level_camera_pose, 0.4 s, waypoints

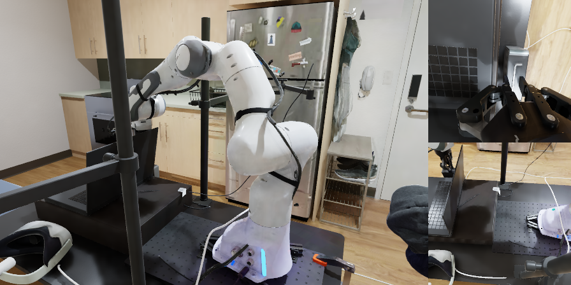R -316 455 1145, -1 100 -1, 44 1 90, 25. Camera 574, 0 30 95, 100 0 0
R421614536499600499544501590025

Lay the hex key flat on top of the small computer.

R421606536500600499543501590026
